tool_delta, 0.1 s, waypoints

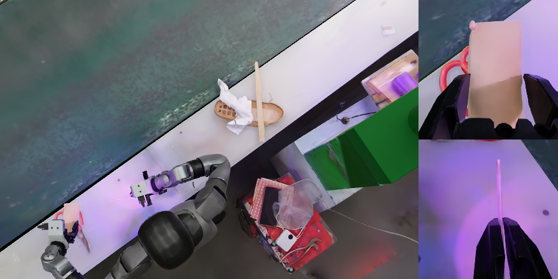R -271 1411 24, -79 54 -28, -33 0 94, 4. L -490 1404 -75, 5 77 64, 100 -1 -6, 49. Camera 1468, 0 99 15, 100 0 0

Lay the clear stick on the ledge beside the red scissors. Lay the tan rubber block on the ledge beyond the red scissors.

R518497519495498502496 L484477481511502488481
